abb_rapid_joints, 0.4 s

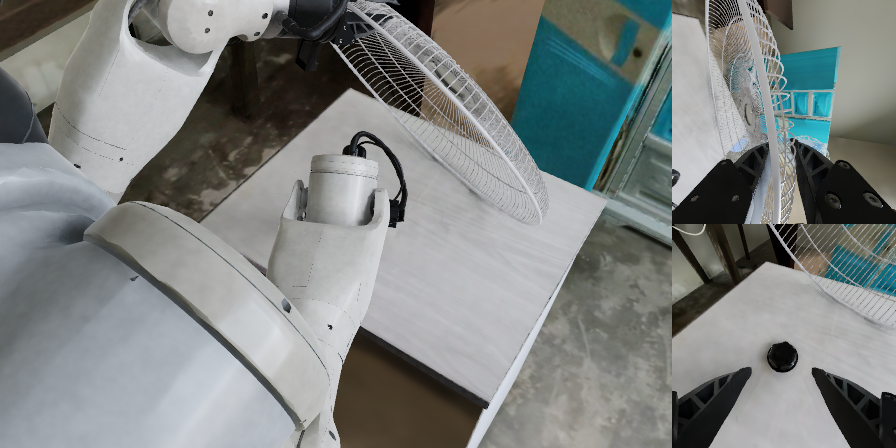R joints -79 -93 63 -81 -3 50 5, 475 40 46, 55 32 -77, 50 -86 0, 76. L joints 79 -98 -75 -123 -87 5 65, 512 31 373, 89 -29 -34, 32 -10 94, 17. Camera -32 -323 758, 51 40 -76, 62 -78 1
T_ROB_R: MoveAbsJ [-79.3,-92.8,63.4,-80.6,-3.1,50.2,5.2], vmax, fine, tool0;
T_ROB_R: g_MoveTo 75.6;
T_ROB_L: MoveAbsJ [79.4,-97.8,-74.9,-123.4,-87.4,4.9,65.1], vmax, fine, tool0;
T_ROB_L: g_MoveTo 17.0;

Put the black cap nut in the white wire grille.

T_ROB_R: MoveAbsJ [-76.2,-94.6,63.6,-72.9,-3.1,45.9,4.8], vmax, fine, tool0;
T_ROB_R: g_MoveTo 76.4;
T_ROB_L: g_MoveTo 0.0;
